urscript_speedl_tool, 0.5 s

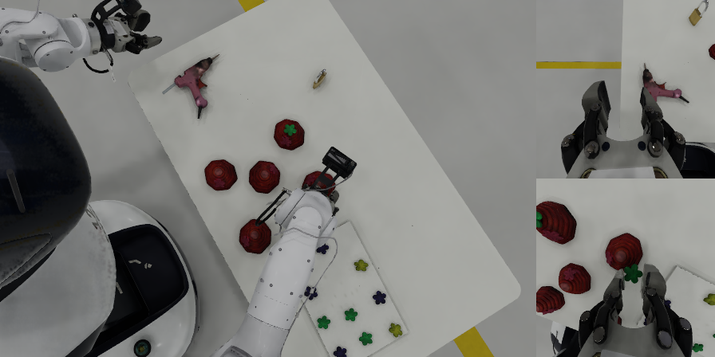R 131 1040 169, 25 91 34, 80 1 -60, 27. L -274 954 549, 69 58 44, 53 0 -85, 55. Camera 1107, 0 98 20, 100 0 0

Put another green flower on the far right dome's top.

speedl(in_tool([0.021, -0.031, 0.018, 0.02, -0.01, -0.02]), a=5) # right
rq_move(220) # right
speedl(in_tool([0.000, 0.000, 0.000, 0.00, 0.00, 0.00]), a=5) # left
rq_move(139) # left
